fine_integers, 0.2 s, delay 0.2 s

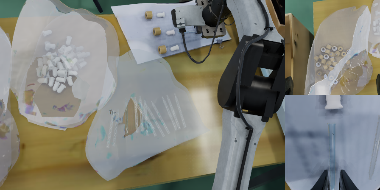R 559 -336 26, 29 3 -96, 95 11 30, 14. L 279 291 314, 50 -1 -87, -1 -100 0, 98. Camera 9 -5 707, 44 -20 -88, -9 -98 18
55872,-33582,2588,19408,21866,3306,1427,27866,29137,31362,30333,-106,8045,9792

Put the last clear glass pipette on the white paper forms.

55462,-34502,6245,19209,21666,3575,1428,27859,29134,31370,30318,-92,8045,9820
